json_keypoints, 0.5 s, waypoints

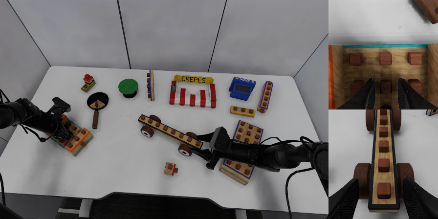R 310 -103 64, 35 80 -48, 92 -39 0, 47. L 335 383 35, 21 -13 -97, -48 -87 1, 24. Camera 20 -8 695, 56 4 -83, 7 -100 0
{"right": {"points": [268.8, -199.8, 122.3, 279.5, -90.1, 64.2, 341.1, -116.5, 64.3]}, "left": {"points": [310.0, 397.9, 150.9, 324.6, 363.2, 34.9, 346.1, 402.0, 34.5]}}

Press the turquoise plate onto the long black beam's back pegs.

{"right": {"points": [272.8, -196.5, 118.8, 305.6, -97.4, 58.8, 323.9, -105.5, 58.8]}, "left": {"points": [309.7, 397.4, 145.6, 330.3, 373.1, 29.4, 339.9, 390.6, 29.2]}}
